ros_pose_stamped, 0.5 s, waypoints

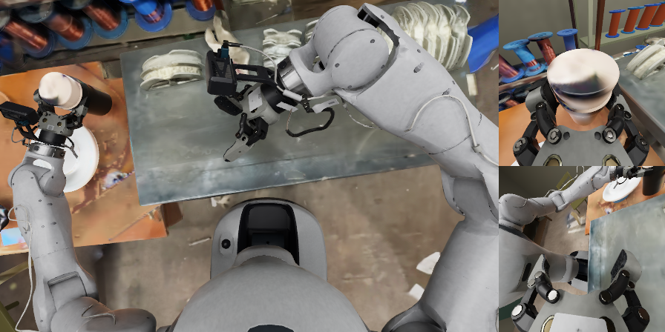R 368 89 375, -44 81 -38, 82 19 -54, 120. L 506 541 193, 96 -25 -10, -25 -96 -7, 96. Camera 303 1 836, 1 8 -100, 0 -100 -8
right_pose: {position: {x: 0.3682, y: 0.0892, z: 0.3750}, orientation: {x: -0.623, y: -0.550, z: -0.122, w: 0.543}}
right_gripper: {position: 0.1201}
left_pose: {position: {x: 0.5062, y: 0.5411, z: 0.1925}, orientation: {x: 0.731, y: -0.120, z: 0.670, w: 0.059}}
left_gripper: {position: 0.0959}

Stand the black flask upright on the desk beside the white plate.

right_pose: {position: {x: 0.3680, y: 0.0844, z: 0.3772}, orientation: {x: -0.623, y: -0.551, z: -0.124, w: 0.542}}
right_gripper: {position: 0.1206}
left_pose: {position: {x: 0.5075, y: 0.5426, z: 0.1731}, orientation: {x: 0.732, y: -0.119, z: 0.669, w: 0.058}}
left_gripper: {position: 0.0555}
